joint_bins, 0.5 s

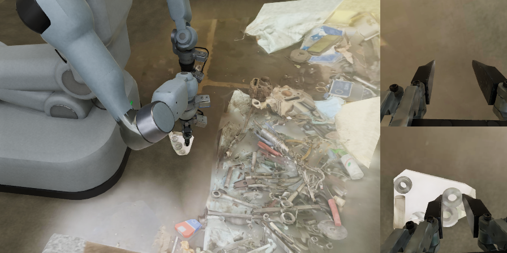R joints -25 74 -64 84 120 -20 69, 262 34 39, 0 0 -100, 18 -98 0, 25. L joints 5 -25 89 -106 -106 25 -34, 232 301 78, 0 -1 -100, -26 -97 1, 46. Camera 386 -845 1000, -9 71 -70, 99 11 -1

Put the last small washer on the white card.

129 130 125 124 129 129 124 36 123 151 131 144 144 135 161 112
